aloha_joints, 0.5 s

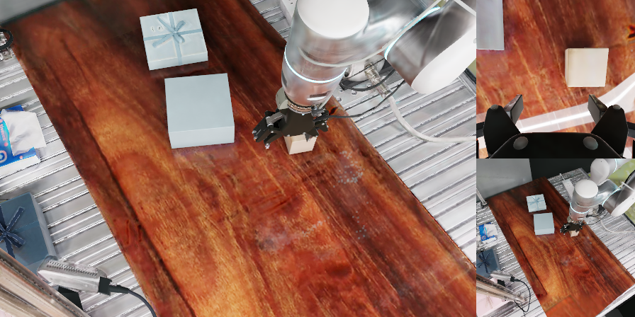R joints -75 35 108 129 41 40 112, 288 164 89, 0 -7 -100, -96 28 -2, 82. Camera 630 549 998, -23 -39 -89, -89 46 2
[-1.315, 0.611, 1.890, 2.248, 0.718, 0.705, 1.961, 0.85]

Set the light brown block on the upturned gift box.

[-1.126, 0.542, 1.786, 2.419, 0.809, 0.794, 1.922, 0.85]
